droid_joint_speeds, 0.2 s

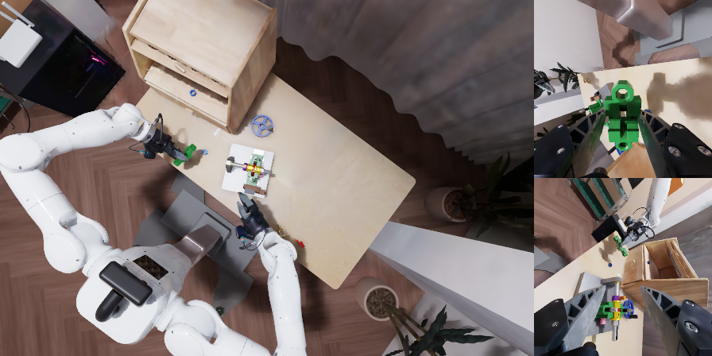R joints 30 -12 -56 -122 7 -25 11, 353 -84 221, 25 86 -45, 57 25 78, 56. L joints -20 -22 58 -94 61 -43 29, 356 212 116, 2 -74 -68, 9 68 -73, 44. Camera 429 -148 1280, 4 3 -100, 58 -81 0

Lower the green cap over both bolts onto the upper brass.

[-0.05, -0.18, 0.08, -0.02, -0.42, -0.07, -0.28, 0.35, 0.17, -0.15, -0.05, -0.10, -0.64, 0.14, -0.10, 1.00]
